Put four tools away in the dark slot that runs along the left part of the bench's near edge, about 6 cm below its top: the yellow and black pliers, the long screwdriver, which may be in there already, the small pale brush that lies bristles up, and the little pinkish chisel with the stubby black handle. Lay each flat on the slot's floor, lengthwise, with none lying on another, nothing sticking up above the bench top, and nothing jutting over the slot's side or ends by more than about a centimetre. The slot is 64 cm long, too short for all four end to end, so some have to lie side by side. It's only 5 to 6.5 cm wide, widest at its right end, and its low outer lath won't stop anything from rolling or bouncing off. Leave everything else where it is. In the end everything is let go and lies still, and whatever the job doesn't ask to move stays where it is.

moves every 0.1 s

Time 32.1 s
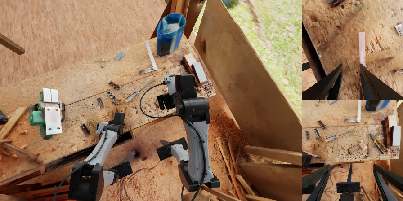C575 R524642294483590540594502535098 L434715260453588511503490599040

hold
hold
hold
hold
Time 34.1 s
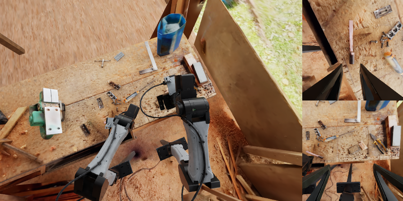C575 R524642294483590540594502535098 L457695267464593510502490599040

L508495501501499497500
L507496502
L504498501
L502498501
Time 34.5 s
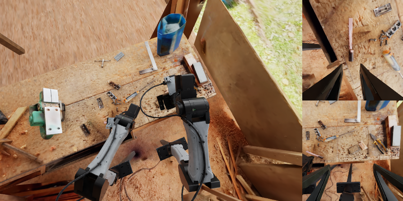C575 R524642294483590540594502535098 L458694267466593510501489599040

hold
hold
hold
hold
L499512500
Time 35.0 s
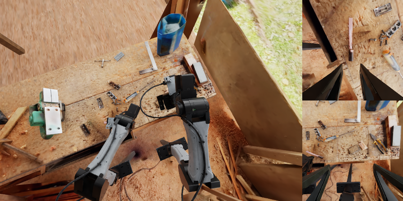C575 R524642294483590540594502535098 L459694267466594511501489599039

L498523501
L496537499
L493548495496500502500
L493545494496500502500
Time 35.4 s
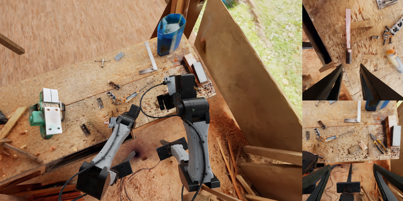C575 R524642294483590540594502535098 L459704269467594513501487599039

L493539494496500502500
L494531495497500502500
L494527495497500501500
L493519494497500501500
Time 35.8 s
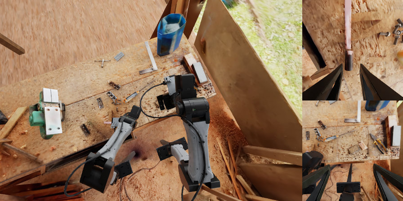C575 R524642294483590540594502535098 L460712270467594512501487599039

L493512493497500501500
L493508494
L493508494
L493508494
L493508494
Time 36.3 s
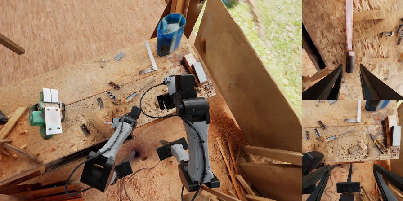C575 R524642294483590540594502535098 L459714269467594511501488599039

L494506495
L496503497
L498502499
hold
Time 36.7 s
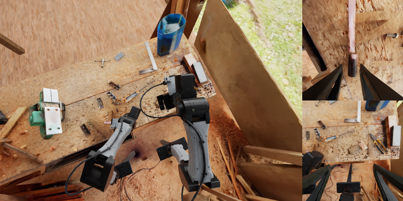C575 R524642294483590540594502535098 L458715268466594510501490599039

hold
hold
hold
L500500500500500501461
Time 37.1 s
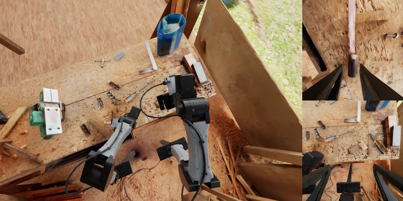C575 R524642294483590540594502535098 L458715268466594510501490599030

L500500500500500501461
L500500500500500500481
L500500500500500500481
L500500500500500500481
L500488498
L500477497
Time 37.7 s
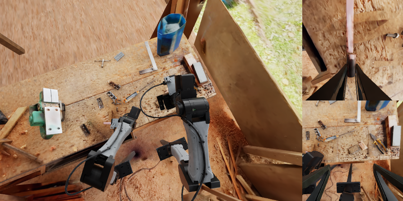C575 R524642294483590540594502535098 L457715267465593508501492600020

L496459493
L494441497506499499490
L477442493510497497490
L459454485511495497490
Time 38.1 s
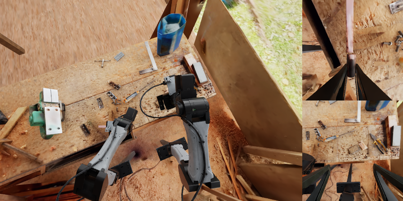C575 R524642294483590540594502535098 L452703261466594507498492600020

L443473470506495499490
L438486460503497501490
L438492459502498501490
L439492461503499501490
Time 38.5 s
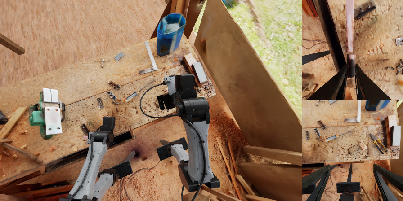C575 R524642294483590540594502535098 L430699247465594504486490599020

L439492462503500501490
L439494462502502501490
R503510506499506500500 L439496462501503501490
R505520512498511499500 L440498463501504501490
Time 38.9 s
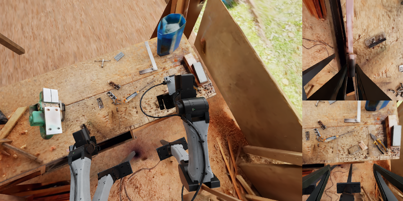C575 R524644295483590541594503533098 L407700233465594503475488596020

R511540522495522499500 L441501463500505500490
R516553529492531498500 L442502464500506500490
R519566533489539498500 L442504465500507500490
R521571535489543498500 L441507466500507500490
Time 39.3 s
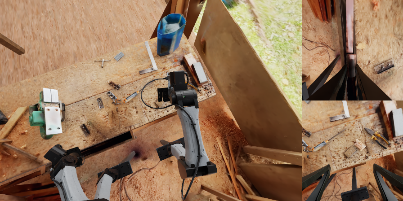C575 R527661306495593537600503505098 L386703217467594500468489594020

R523571535490545499500 L438505469501506501490
R523569534491546500500 L433500472503505503490
R523564532492544501500 L434497475503504505490
R522559529493542501500 L438496477503503505490
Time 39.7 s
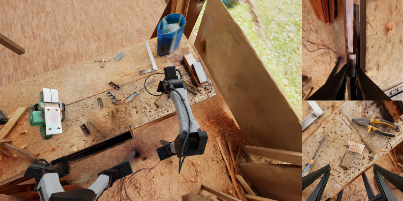C575 R532685317508597524594501465098 L368709204470595499465490593020

R519543521496534501500 L452494486503504505490
R515526518499526500500 L462491492503504505490
R510506515503516499500 L475487500503504506490
R508498513504510499500 L480486503502503506490
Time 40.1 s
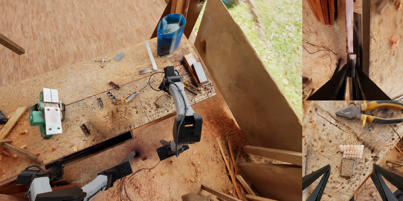C575 R535696320511598516583499444098 L360711200470596501466489594020

R507494511504506499500 L484485505502502506490
R506494511504504499500 L485485505502501506490
R506494511504503498500 L485485504502501506490
R505495510503503498500 L485485504502501506490
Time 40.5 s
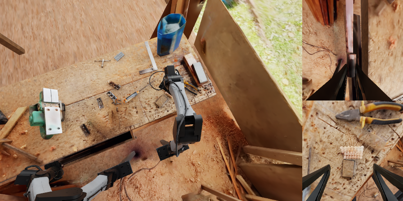C575 R535695321512598517581500442098 L359710200469595501467488594020

R505496508502502498500 L488487504502501505490
R504499504 L493491503501501503490
R502500502 L497495501
L498496501
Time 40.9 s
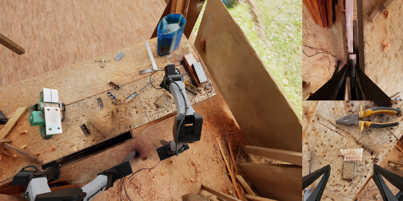C575 R536694323514597518581500441098 L356708201467594502468486594020

L499497500
L499497500
L499497500
L499497500
L499497500
L499497500
L499497500
L500498500
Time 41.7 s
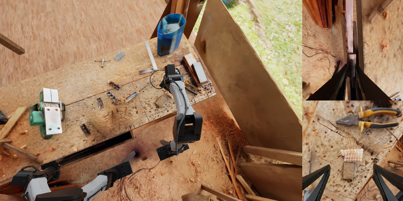C575 R536694323514597518580500441098 L356708201466594503469486594020

hold
hold
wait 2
L501512501
L502523502
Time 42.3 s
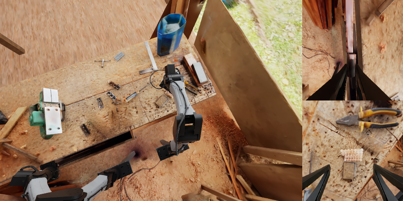C575 R536694323514597518580500441098 L354707202462592503469484594020

R502511502500501500500 L507539503
R503522505 L517556502499500493490
R506537504499502500500 L520563501499499490490
R509548499496503500500 L520560501499499490490
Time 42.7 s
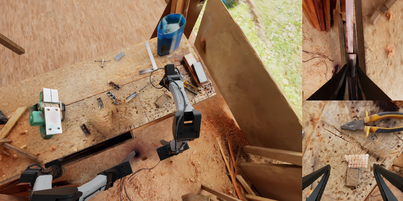C575 R536699329513596524580504440098 L352717202459591504470483594020

R509549492494503500500 L518548501499499492490
R507543489494503500500 L518539501499499492490
R505534488495502500500 L517533501499499493490
R504529488496502500500 L517531500499499493490
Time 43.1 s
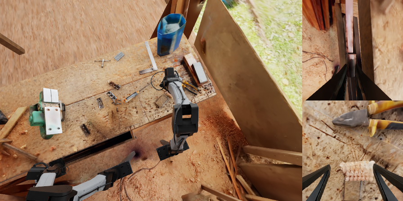C575 R538710330514596522579503439098 L352724202459591504470483594020

R504521487495501500500 L518527500499499493490
R503518485495501500500 L519524500499499492490
R503517484494501501500 L517521500499499493490
R503517484494501501500 L517520500499499493490
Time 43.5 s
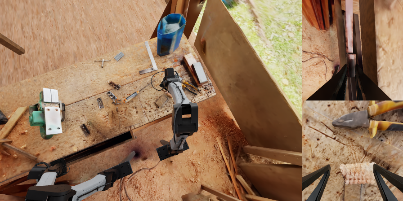C575 R538711330515596523579503439098 L353726202460592503470483594020

R502517484494501501500 L517520500499499493490
R502517483494501501500 L516520500499499493490
R502517484494501501500 L514516500499499494490
R501517484494501502500 L508509500500499497490
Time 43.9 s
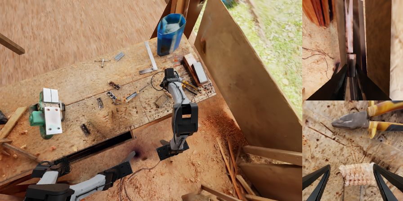C575 R538711330516596524579502439098 L356730202465594503469485594020

R501517484494501502500 L503503499
R501517484494501502500 L501501499
R501517484494501502500
R500516483493501502500
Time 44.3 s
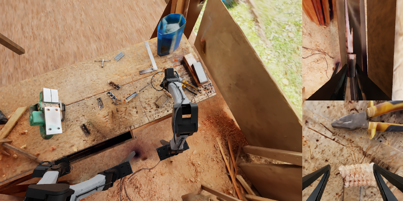C575 R539711330516596524579502439098 L357730202466594503468485594020

R500516483493501502500
R500516484494501502500
R500509485494501502500 L500501499499500500526
R500502486493501502500 L500502499499500500526
R500495487494501503500 L501495499500500500519
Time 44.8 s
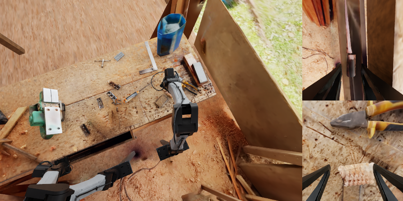C575 R539711329516596521579500439098 L356730202465594503468485594044

R500488491496501503500 L503488498
R499487496 L503480497
R498487498 L499469497
R498491498 L494452496500501504500
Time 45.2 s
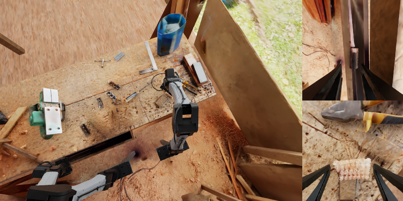C575 R539711326515597516579498438098 L361728201471596502467488594044

R499493496 L490441494501502505500
R498496496 L482434485500513506500
R499498496 L479433477499525506500
R499499497 L479442474498537505500
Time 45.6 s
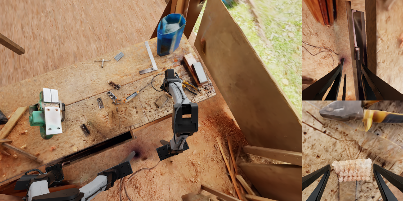C575 R539713326515597517579498438098 L359712194473596503476491597044

R498500497 L480450475497545505500
R499502497 L480455477497550506500
R499503498 L481459478497551506500
R499505498 L483464478496552505500
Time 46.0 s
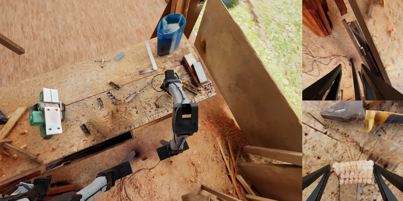C575 R539713327515597519579500438098 L355699184477597510516494598044

R499507498 L484467477496552505500
R499507497 L485470480497548507500
R499507495 L485472482498543508500
R499504495 L489479489499533506500
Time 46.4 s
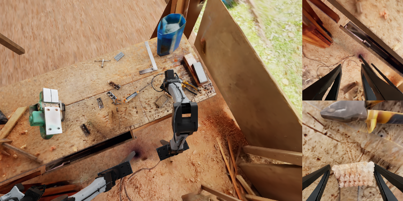C575 R539714327515597519579500438098 L352691175482597515555498583044

R499503495 L490484494500524506500
R499503495 L494489499501515505500
R499503495 L496491501502509503500
R499502496 L497492501503506503500
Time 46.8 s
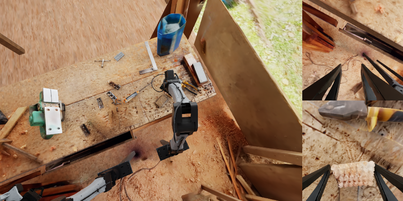C575 R539715327514597519579500438098 L351690174482597516567500575044

R500501498 L496492501503504503500
L497493501503503502500
L497493501503502502500
L497494501503501502500
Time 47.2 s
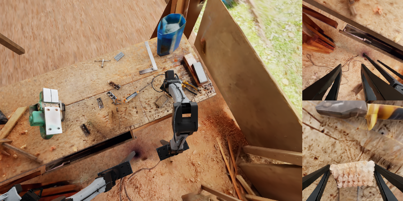C575 R539715326514597518578500438098 L350689174481597518568500573044

L498496501
L500498501
hold
hold
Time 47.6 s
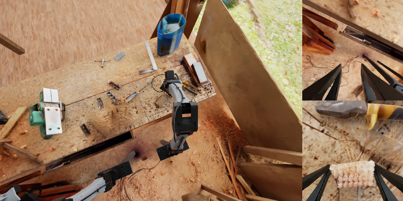C575 R539715326514597518578500438098 L350688174480596519569500573044

hold
hold
R500499500500500500460
R500499500500500500460
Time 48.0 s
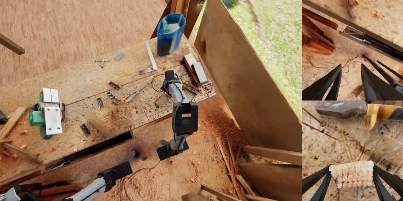C575 R539715326514597518578500438088 L350688174480596519569500573044

R500499500500500500460
R500499500500500500460
R500499500500500500460
R500488500
R500477500
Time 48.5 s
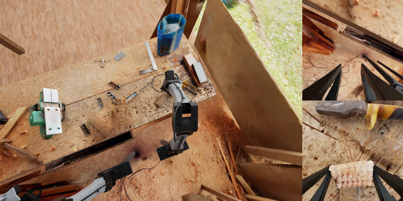C575 R539715325514598516578499438088 L350688174480596519569500573044

R495458499501499500490
R489439502505498500490
R470440495509494501490
R453450485510490502490
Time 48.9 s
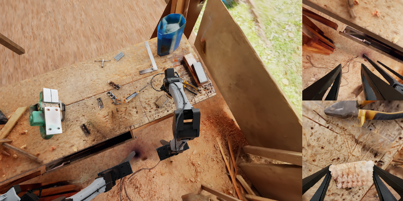C575 R535702321513598517580500440088 L350688174480596519569500573044

R439469469507487502490
R438487456502487502490
R439495452501488502490
R440495452501488502490
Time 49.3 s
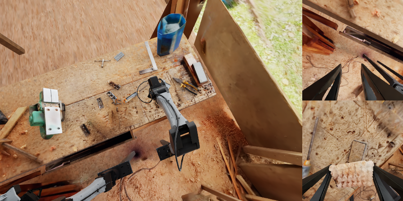C575 R513698307508598521589502455088 L350688174480596519569500573044

R440492453502489502490
R440492454503489502490
R441493454503490502490
R443494454502491502490
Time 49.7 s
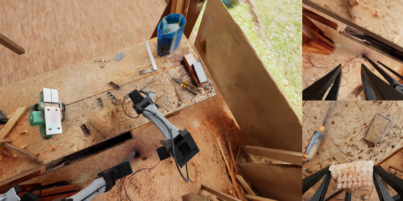C575 R491697292500597523596506472088 L350688174480596519569500573044

R445493455502491501490
R445493455503491501490
R442492458504491502490
R438492461504491503490
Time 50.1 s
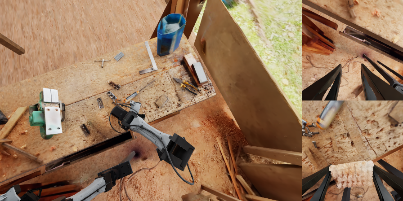C575 R472697274495597522599508487088 L350688174480596519569500573044

R437495461503491502490
R437496460503491502490
R436498459503490502490
R437499459503490503490
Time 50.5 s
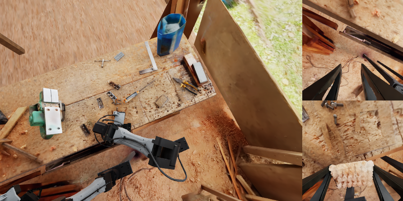C575 R451698259490597521599510501088 L350688174480596519569500573044

R437502459503489503490
R437503458503489503490
R437506457503488502490
R437507457503488502490
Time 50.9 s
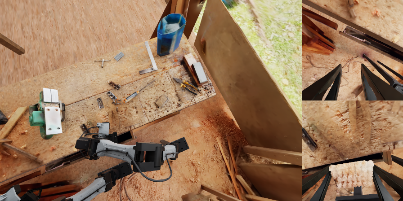C575 R430701244484597519598513515088 L350688174480596519569500573044

R437509456503487503490
R438510456502487503490
R443510459502488503490
R448510462502488502490
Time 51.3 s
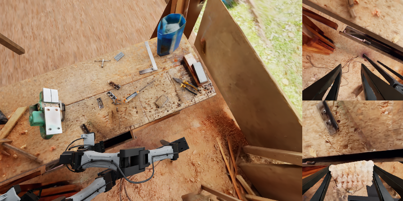C575 R410705230480596517595516527088 L350688174480596519569500573044

R462507472502490502490
R472504479502492502490
R485500488502494501490
R490498493502496501490
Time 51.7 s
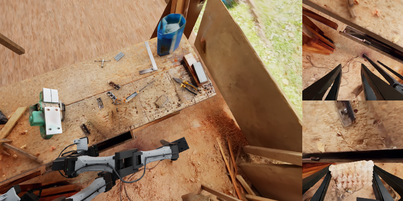C575 R402707224477596516593517531088 L350688174480596519569500573044

R495499495502496500490
R496500495502496500490
R497501495502496500490
R498501495502496499490
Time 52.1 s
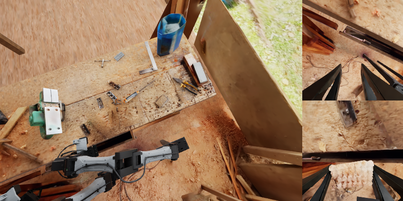C575 R402706224477596516593517533088 L350688174480596519569500573044

R499501496502497499490
R498501498
hold
R499499502
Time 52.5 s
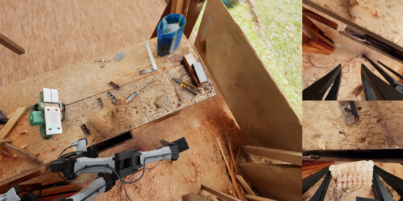C575 R402707223478596516592516535088 L350688174480596519569500573044

R499499502
R500499501
hold
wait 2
R501511499500500498490
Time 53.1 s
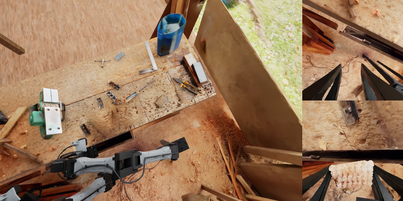C575 R401707223477596517592516535088 L350688174480596519569500573044

R502523498501500496490
R503535498501500495490
R502542497502500494490
R501541497502500496490
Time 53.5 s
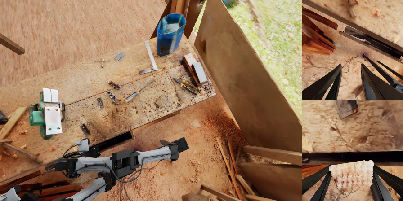C575 R402717223483597518593509536088 L350688174480596519569500573044

R500540498502501497490
R498530499
R499524501
R498518502
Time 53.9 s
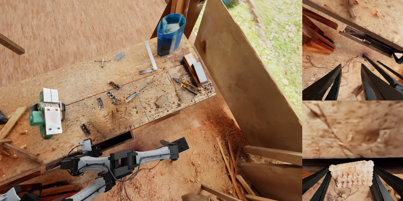C575 R402727222486597520593506536088 L350688174480596519569500573044

R496514503
R493509505
R491505507
R491502507
